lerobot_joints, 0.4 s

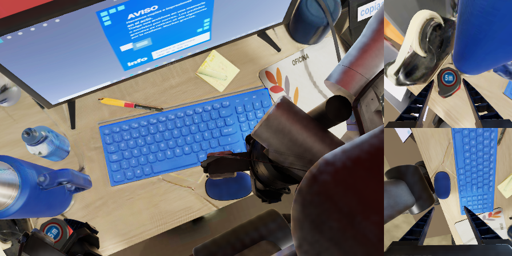R joints -73 -44 97 -133 131 -74 135, 169 -68 94, 2 8 -100, 94 -34 -1, 74. L joints 38 18 -16 -123 -33 43 28, 225 341 33, 63 36 -69, 50 -87 0, 69. Camera 154 78 887, 17 -9 -98, -45 -90 0
{"right_j1.pos": -72.5, "right_j2.pos": -43.6, "right_j3.pos": 97.2, "right_j4.pos": -133.4, "right_j5.pos": 130.7, "right_j6.pos": -73.8, "right_j7.pos": 135.3, "right_grip.pos": 74, "left_j1.pos": 38.3, "left_j2.pos": 18.0, "left_j3.pos": -15.7, "left_j4.pos": -122.5, "left_j5.pos": -33.2, "left_j6.pos": 43.2, "left_j7.pos": 28.3, "left_grip.pos": 68}

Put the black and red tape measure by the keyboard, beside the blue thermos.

{"right_j1.pos": -72.5, "right_j2.pos": -43.6, "right_j3.pos": 97.2, "right_j4.pos": -133.5, "right_j5.pos": 130.7, "right_j6.pos": -73.8, "right_j7.pos": 135.3, "right_grip.pos": 74, "left_j1.pos": 36.7, "left_j2.pos": 17.8, "left_j3.pos": -16.5, "left_j4.pos": -117.9, "left_j5.pos": -36.0, "left_j6.pos": 40.9, "left_j7.pos": 24.6, "left_grip.pos": 68}
